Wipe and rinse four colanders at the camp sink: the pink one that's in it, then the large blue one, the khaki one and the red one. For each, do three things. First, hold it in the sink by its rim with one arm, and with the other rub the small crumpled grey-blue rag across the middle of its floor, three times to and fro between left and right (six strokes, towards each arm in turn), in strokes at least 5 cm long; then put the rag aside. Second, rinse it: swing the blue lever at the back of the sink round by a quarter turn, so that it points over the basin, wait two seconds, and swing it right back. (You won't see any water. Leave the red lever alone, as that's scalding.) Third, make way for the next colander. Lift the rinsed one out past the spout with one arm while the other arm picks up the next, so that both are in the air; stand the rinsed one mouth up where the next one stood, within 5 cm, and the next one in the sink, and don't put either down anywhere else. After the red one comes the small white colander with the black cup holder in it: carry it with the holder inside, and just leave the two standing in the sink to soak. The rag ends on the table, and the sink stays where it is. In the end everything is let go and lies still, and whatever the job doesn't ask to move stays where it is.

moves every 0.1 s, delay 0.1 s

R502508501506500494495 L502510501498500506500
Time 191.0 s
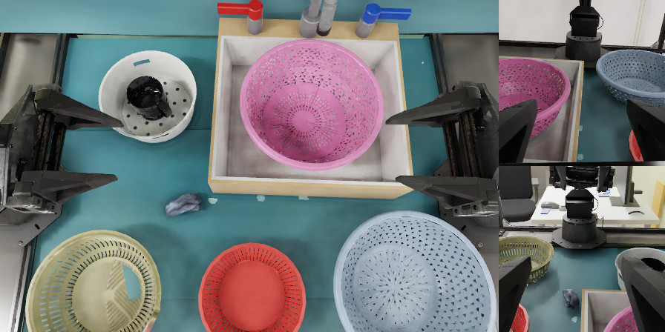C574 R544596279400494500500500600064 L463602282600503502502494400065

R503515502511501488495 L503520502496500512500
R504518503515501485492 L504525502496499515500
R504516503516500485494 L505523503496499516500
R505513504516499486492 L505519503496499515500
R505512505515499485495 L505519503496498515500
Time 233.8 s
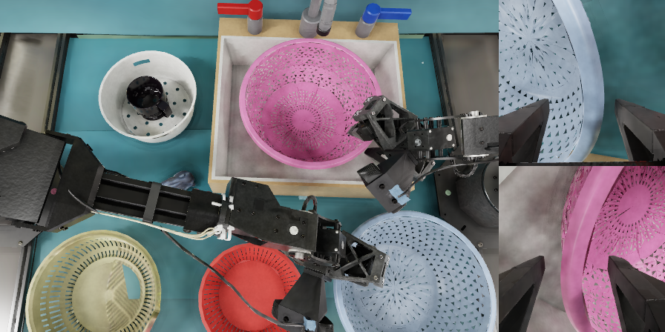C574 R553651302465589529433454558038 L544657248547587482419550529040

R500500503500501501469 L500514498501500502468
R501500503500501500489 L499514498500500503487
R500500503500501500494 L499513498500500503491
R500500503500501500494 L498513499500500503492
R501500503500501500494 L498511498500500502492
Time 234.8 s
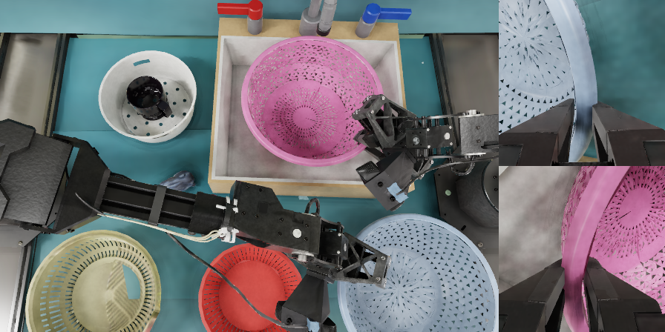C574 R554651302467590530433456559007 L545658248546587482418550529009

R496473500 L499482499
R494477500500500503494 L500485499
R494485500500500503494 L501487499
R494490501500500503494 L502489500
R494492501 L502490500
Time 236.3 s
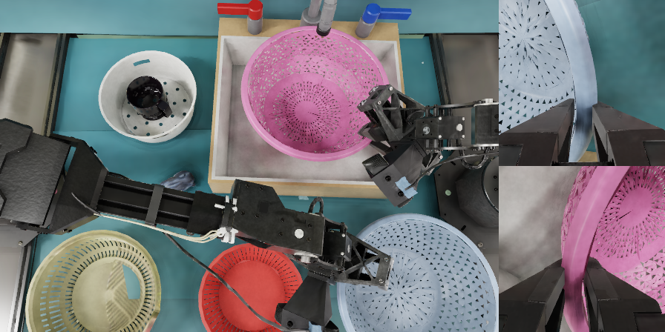C574 R553645303465589529433454559007 L544654248544588483417548530009

hold
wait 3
R510493493 L494495498499499499492
R520486486500500499494 L487489495498498499492
R527481482 L481486493498497499492
R532483481499499497494 L477489491498497500492
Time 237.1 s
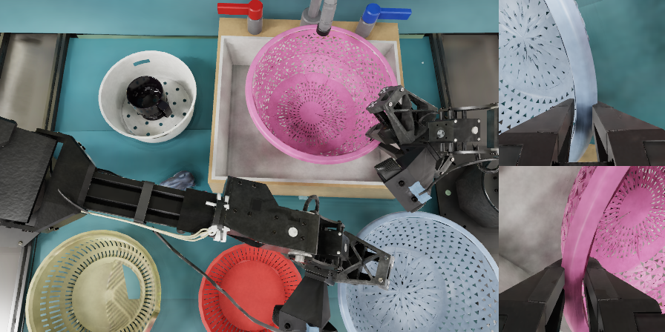C574 R556640300464588530433453558007 L542650247547586482418551527009

R533485480499499497494 L476492491
R533485480498499497494 L475493492500498501492
R531486478499498497494 L475494493500497501492
R529485478499498497494 L475495494500497501492
R528484479500497497494 L473496494500497501492
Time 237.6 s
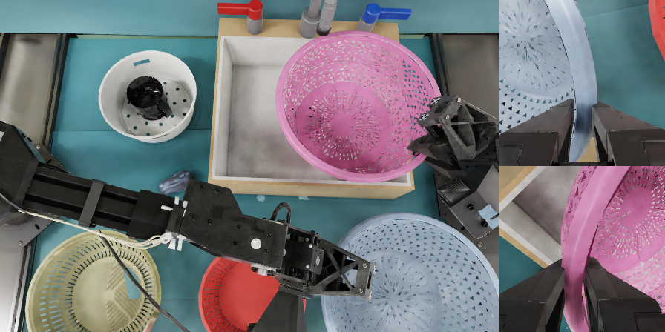C574 R570630289465590526430456557007 L532641244550585483418553521009

R526481481500496499494 L472496495500497502492
R524482485501496500494 L467497495501497502492
R523483488502496500494 L462497496502496502492
R521486491502496500494 L459500497502495502492
R520488493502496500494 L456505499502495503492
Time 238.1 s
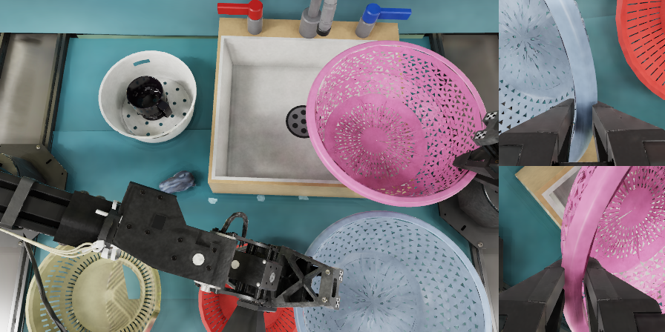C574 R581622281463590524426456551007 L519634242552584486417554514009

R518490495502496500494 L456507502502495503492
R516491495502495499494 L456509505502495503492
R514493495502495499494 L458510508502495503492
R513494494502496500494 L459511509502495503492
R512495493502495500494 L460512511502494503492
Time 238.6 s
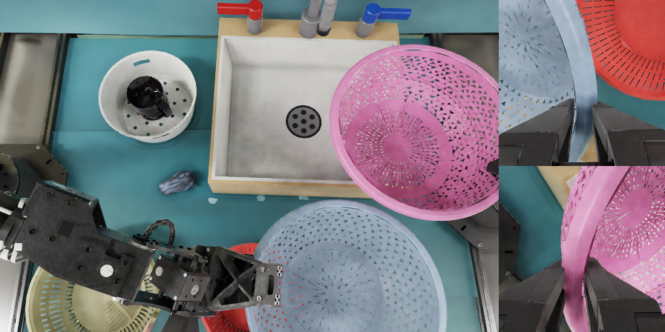C574 R589619278461590521423456546007 L501631243554584490416554505009

R510496493503494500494 L462512512502494504492
R509496492503494500494 L463512514503494504492
R509497491502494500494 L463513516503493504492
R509497488502493500494 L464512519503492504492
R509498487502493500494 L464512522503491504492
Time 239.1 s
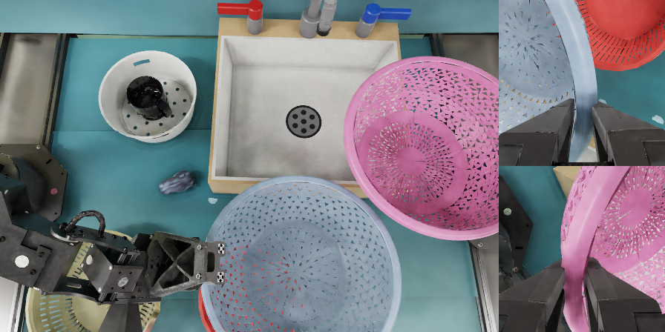C574 R594617274459590516418456537007 L486628249555583496417555494009

R509500483503491500494 L466511526503490505492
R510502479503491500494 L468511529504489505492
R509506475503490500494 L475512534504487505492
R509509472503489501494 L481512538504485505492
R507514470503489501494 L492514543503484506492
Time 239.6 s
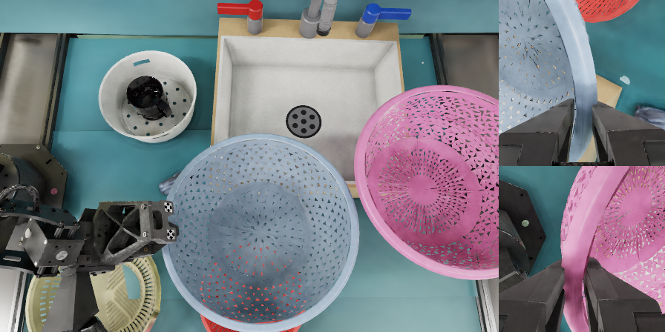C574 R598617266458590510413457525007 L475625259556583505419555480009

R506518470503489501494 L500515545503483506492
R504523473504490501494 L509517544503484506492
R502527475504491501494 L515516540503485505492
R501529478504492501494 L523517537502487505492
R499529481504493501494 L526519535501488505492
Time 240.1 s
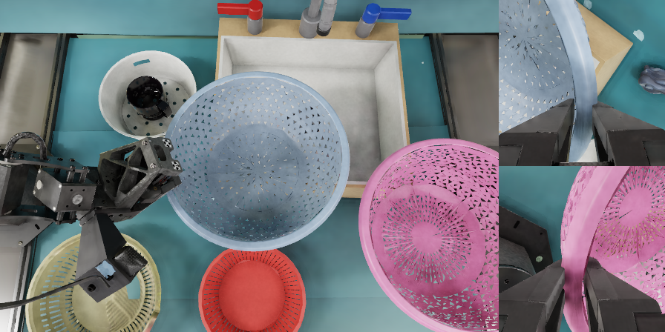C574 R601624253457590502411457511007 L477624277553583518426555461009

R499529484504493501494 L529523534501489505492
R498529486503494501494 L530527533501490505492
R497528489503495502494 L529532530501491506492
R496527492503495502494 L528534529502491506492
R495526493504495502494 L527539528502492506492
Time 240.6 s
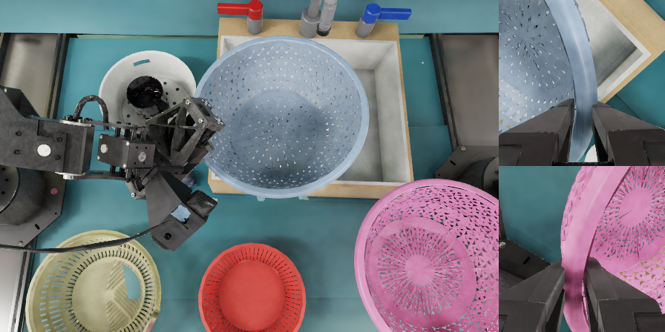C574 R602635244456590497410456500007 L490628291548584526434554448009

R496525495503496501494 L526541526502493505492
R496527496503496501494 L525545524502494505492
R496527497503496502494 L524546521502495505492
R495520500504498502494 L515538515501497505492
R495519502504499502494 L512536512501498505492
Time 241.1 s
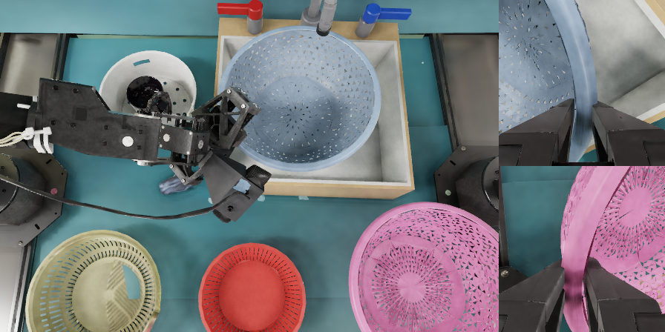C574 R602643240456590494410456493007 L500637299546583531438555443009

R496519502503499501494 L511536511501498505492
R496518502 L510537511501498505492
R496516504 L507533509501498505492
R496516506503501502494 L503531507501499505492
R496516507503501502494 L500531505501500505492
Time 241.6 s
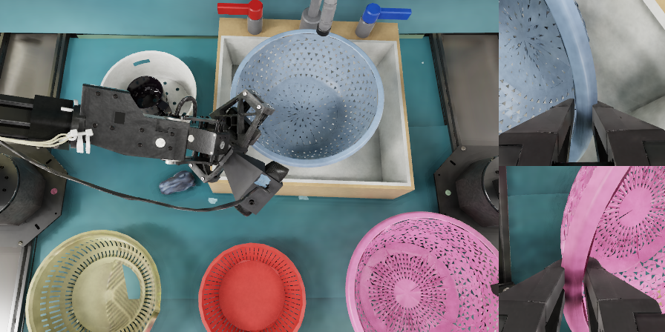C574 R602648238457590493411456491007 L504644302544584532440555441009

R496516507503501501494 L498530504501500505492
R496515507503501501494 L497530503501500505492
R496514507503501501494 L495532504501500506492
R496514508503501501494 L493534504501500507492
R496514508503501501494 L492533503501500507492
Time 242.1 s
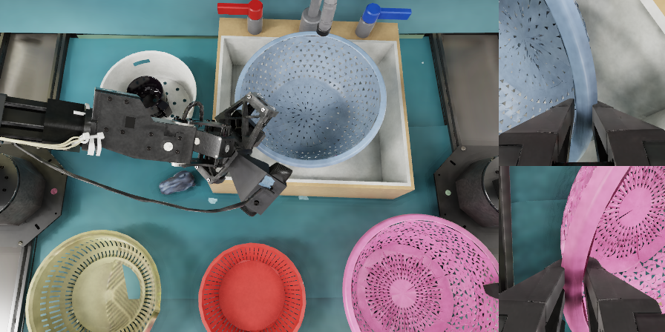C574 R602653238457590493411456490007 L506647302546583533441556441009

R496511508503501501525 L492531503501500507523
R496508508503502502525 L492529503501501507523
R496506508503502501518 L492527502501500507517
R496507509503502501500 L491526503501500507500
R496506508503501501500 L491526502501500507500
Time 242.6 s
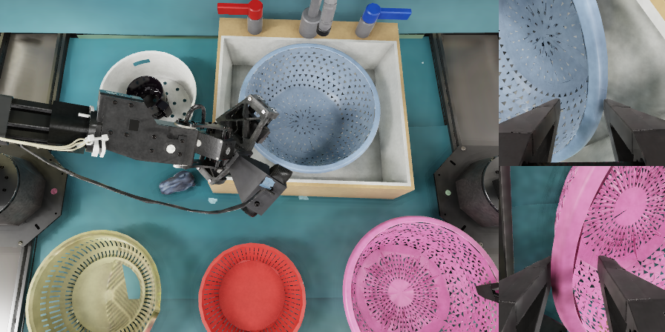C574 R601654237456590492411456491030 L506648302546582533441556442031

R497506509504501501500 L491527502500500507500
R497504507503501501500 L493519502500500505500
R498503504 L496511502500500503500
R498501502 L498506502
R500501501 L499503501
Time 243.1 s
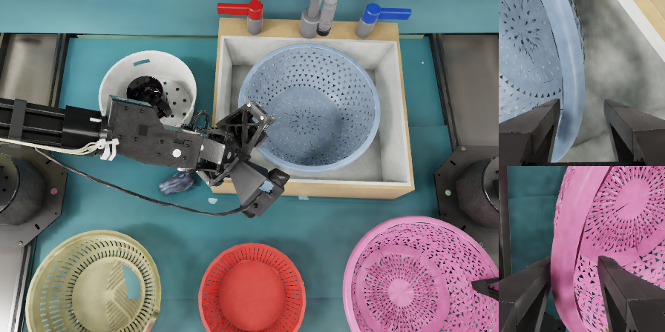C574 R600656239455589495411455490030 L504654303541585533438553442031

L499502500
hold
hold
hold
R506488501 L495490495
R512477501 L490479491
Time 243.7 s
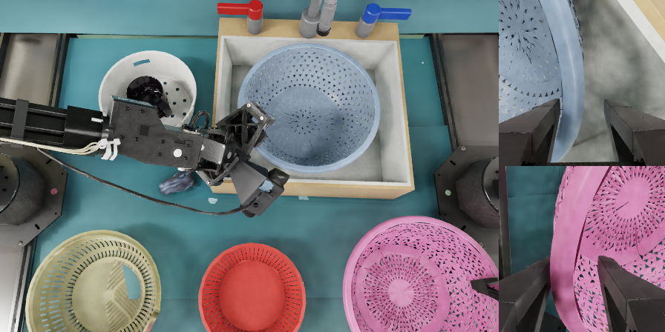C574 R600656240455589496411455490030 L504655303541585533438552442031

R509465501499503499505 L484468488498497498511
R503460502498505498505 L482462484496494496511
R489464506498509498508 L481466484494490494517
R478471509498512498506 L480473486492487493512
R472479511498513499508 L480480488492487493516
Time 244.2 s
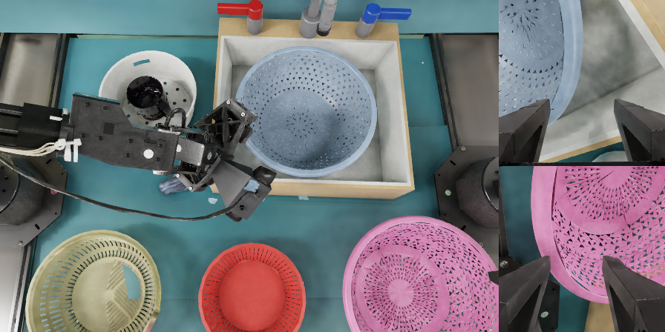C574 R599643245456590502410456497039 L495645298538586533446550432051

R472484511498513499505 L481484489492487494510
R472489511498512499500 L481489489492487495508
R472491511498511499500 L482491489493488494500
R472493513498511500500 L482494490493488494500
R473493514498511501500 L483497491493488495500
